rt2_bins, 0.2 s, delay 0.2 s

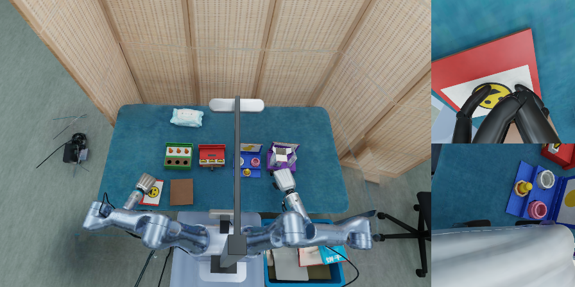R 303 -246 170, 23 44 -87, 89 27 38, 32, tips -8 96 116, -25 121 141, -25 80 84, -39 82 69, -57 80 62. L 290 401 14, -8 -25 -96, 92 -39 3, 33, tips 27 92 116, 56 119 141, 46 80 85, 53 84 62, 67 80 48. Camera -134 30 1366, 47 1 -88, 3 -100 0

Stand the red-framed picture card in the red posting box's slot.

0 128 128 128 128 128 128 164 128 128 128 128 128 128 128 128 128 128 128 128 128 128 128 115 132 128 128 127 113 158 128 128 128 128 128 128 128 128 128 128 128 128 128 128 128
